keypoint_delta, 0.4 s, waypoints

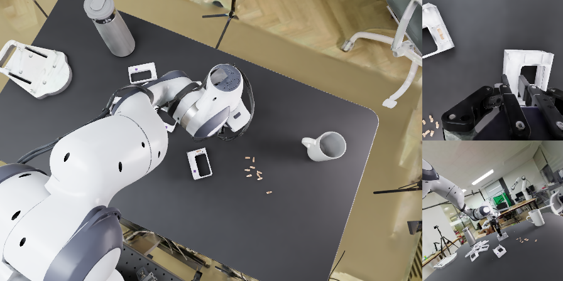R 32 915 257, 0 100 0, 9 0 100, 21. Camera 964, 0 98 20, 100 0 0

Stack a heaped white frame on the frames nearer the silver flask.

R501506500502500521498500481
